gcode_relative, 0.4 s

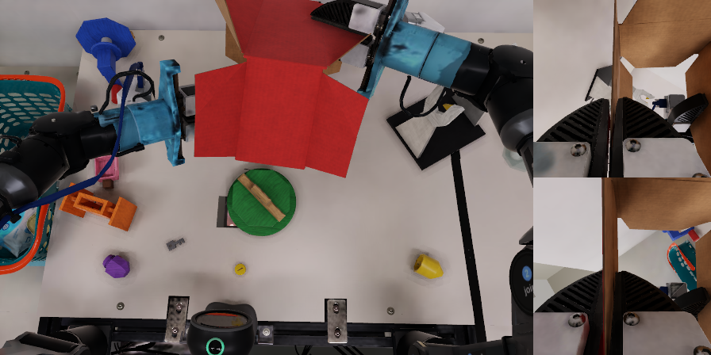R 463 -97 260, 48 86 -17, -53 13 -84, 3. L 377 35 168, 43 -82 -38, 54 -11 84, 4. Camera 110 -32 700, 27 1 -96, 1 -100 -1

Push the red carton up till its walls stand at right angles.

T1 G91 G1 X0.0 Y0.0 Z0.1 A0.0 B0.0 C0.0 S0.0
T2 G91 G1 X-10.0 Y8.0 Z5.9 A0.0 B-0.1 C0.0 S23.9
